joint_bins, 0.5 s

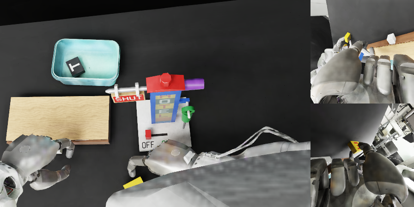R joints 71 -24 -35 86 -84 -38 -9, 275 81 26, -20 62 -76, -95 -31 -1, 28, tips -46 -77 197, -44 -114 198, -24 -79 96, -4 -83 91, 16 -88 80. L joints 42 -71 16 100 -108 -7 2, 343 229 74, -5 -34 -94, 99 -15 0, 15, tips -41 82 194, -41 104 193, -25 76 99, -5 79 94, 14 82 84. Camera 191 54 871, 31 -5 -95, -17 -99 0

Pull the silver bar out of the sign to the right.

140 117 126 148 126 131 121 87 128 128 128 128 128 128 128 128 128 128 128 128 128 128 128 128 128 128 128 128 128 128 43 128 128 128 128 128 128 128 128 128 128 128 128 128 128 128
